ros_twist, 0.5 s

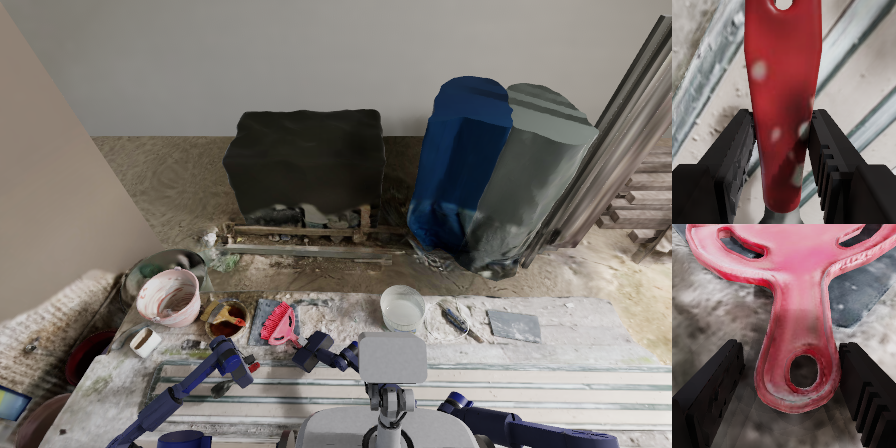R 475 264 22, 48 61 -63, 79 -61 2, 41. L 341 445 85, 3 -4 -100, -81 -59 0, 22. Camera -50 74 1318, 68 3 -74, 3 -100 -2

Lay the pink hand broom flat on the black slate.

right_twist: {linear: {x: 0.003, y: 0.001, z: -0.002}, angular: {x: 0.01, y: 0.01, z: -0.01}}
right_gripper: {position: 0.061}
left_twist: {linear: {x: 0.000, y: 0.000, z: 0.000}, angular: {x: 0.00, y: 0.00, z: 0.00}}
left_gripper: {position: 0.000}
